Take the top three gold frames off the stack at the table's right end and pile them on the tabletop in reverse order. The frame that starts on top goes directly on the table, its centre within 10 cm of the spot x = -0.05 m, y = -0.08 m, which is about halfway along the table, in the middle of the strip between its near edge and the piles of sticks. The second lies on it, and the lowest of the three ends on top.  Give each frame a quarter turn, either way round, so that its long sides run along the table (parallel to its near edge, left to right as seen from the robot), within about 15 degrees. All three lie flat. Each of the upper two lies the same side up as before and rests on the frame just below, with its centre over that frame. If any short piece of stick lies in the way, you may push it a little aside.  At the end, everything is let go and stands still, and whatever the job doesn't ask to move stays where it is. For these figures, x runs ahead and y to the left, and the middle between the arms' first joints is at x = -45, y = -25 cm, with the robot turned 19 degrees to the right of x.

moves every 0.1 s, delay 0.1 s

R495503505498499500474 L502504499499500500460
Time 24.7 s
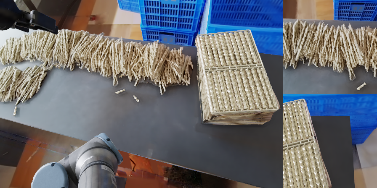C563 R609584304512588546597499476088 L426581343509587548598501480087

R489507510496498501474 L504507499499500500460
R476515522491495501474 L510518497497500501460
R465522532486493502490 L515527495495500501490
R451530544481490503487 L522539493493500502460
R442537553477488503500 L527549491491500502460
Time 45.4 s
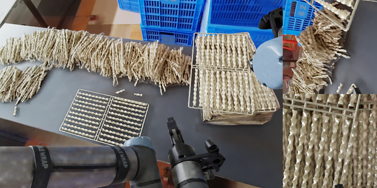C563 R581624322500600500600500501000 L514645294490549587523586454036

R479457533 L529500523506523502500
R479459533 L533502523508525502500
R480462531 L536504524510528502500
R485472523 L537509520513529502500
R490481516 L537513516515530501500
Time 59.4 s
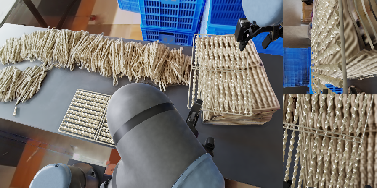C563 R573607336501600500600499502061 L542656316546520586496598479022

L500479501500499500484
L499459501499499500484
L499441500499498500485
L499429499498497500490
L499422499498497500486
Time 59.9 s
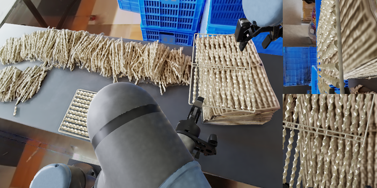C563 R573607336501600500600499502061 L542648317545521587496598479013

L493422495497493500488
L487424493495490500490
L475426488493483500491
L465428483490477500491
L455439478490472500491
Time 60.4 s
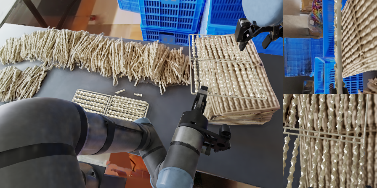C563 R573607336501600500600499502061 L540626316537525589497597474009

L447448475490468499491
L440463471491466499491
L436476469493465498491
L434485468495465498491
L444491473498472498491
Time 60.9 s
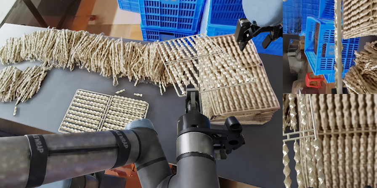C563 R573607336501600500600499502061 L525613309508536593508593464009

L444494473498472498491
L451495477499477499491
L449496477499476499491
L457496481500480499491
L449497478500476499491
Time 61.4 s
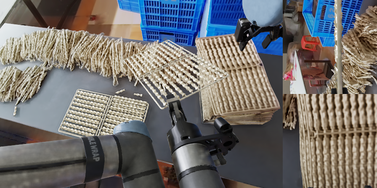C563 R573607336501600500600499502061 L510612301483539591519592464009

L442502478502471501491
L434508477503466502491
L428519478505462504491
L424528478506459507491
L429537480507460508491
